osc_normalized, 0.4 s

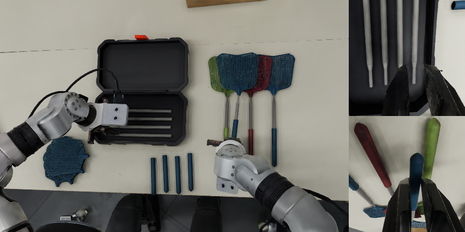R 263 -197 40, 35 -5 -94, 13 99 0, 12. L 301 90 66, -11 -32 -94, -99 2 11, 16. Camera 145 -201 864, 22 17 -96, 2 -98 -17

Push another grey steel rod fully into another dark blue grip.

[0.017, 0.002, -0.039, 0.000, 0.089, -0.017, 1.00, -0.036, -0.048, -0.144, -0.015, 0.013, 0.005, 0.61]
